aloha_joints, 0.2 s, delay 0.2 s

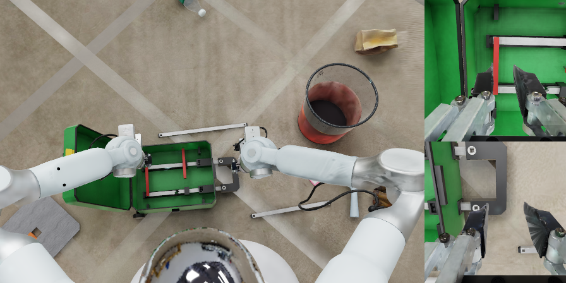R joints 3 47 -72 98 134 -19 54, 396 -139 145, 11 8 -99, -2 -100 -8, 35. L joints -21 -50 93 -93 -139 16 -44, 446 191 153, 14 -1 -99, -1 -100 1, 19. Camera 99 -10 1425, 30 -3 -95, -10 -99 0
[-0.373, -0.865, 1.621, -1.618, -2.434, 0.287, -0.770, 0.21, 0.058, 0.819, -1.256, 1.706, 2.341, -0.329, 0.936, 0.38]

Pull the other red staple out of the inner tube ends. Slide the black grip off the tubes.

[-0.318, -0.901, 1.631, -1.585, -2.457, 0.288, -0.762, 0.20, 0.057, 0.820, -1.257, 1.706, 2.340, -0.330, 0.933, 0.39]
